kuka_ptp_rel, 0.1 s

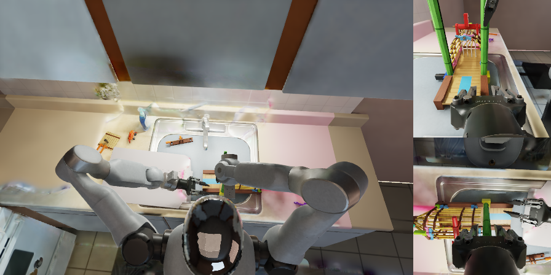R joints -86 -80 75 130 27 11 -40, 317 -57 182, 26 0 -97, -4 100 -1, 38. L joints 131 42 -47 -118 -68 -25 13, 319 20 48, 6 -87 -49, -100 -6 -1, 36. Camera -95 11 1228, 52 3 -85, 6 -100 1

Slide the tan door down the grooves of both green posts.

R: PTP_REL {A1 -0.44, A2 1.89, A3 1.52, A4 -0.11, A5 0.23, A6 0.11, A7 -2.31}
R: GRIP(38.4)
L: PTP_REL {A1 -2.99, A2 -1.96, A3 2.22, A4 -0.15, A5 -0.43, A6 0.45, A7 2.34}
L: GRIP(36.9)
